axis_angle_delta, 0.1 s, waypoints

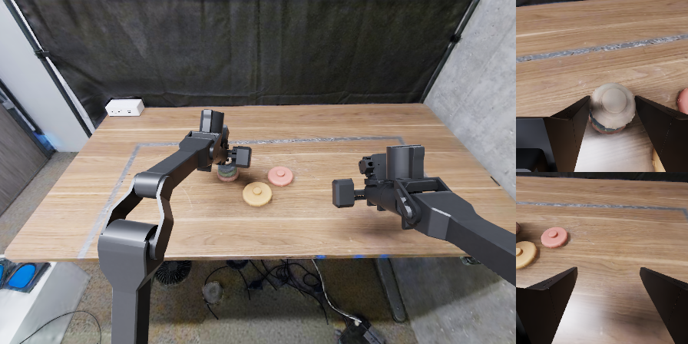R 414 -220 142, 76 6 -64, 8 -100 -1, 75. L 595 139 89, 70 -11 -71, -17 -99 -1, 48. Camera 15 40 622, 69 -1 -72, -2 -100 -1

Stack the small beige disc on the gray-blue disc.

right position: 0.0 0.1 -0.1; rotation: -0.27 0.21 0.94 0.4; gripper: 7.5
left position: 0.3 0.3 -0.7; rotation: 0.06 0.28 -0.96 0.8; gripper: 3.9
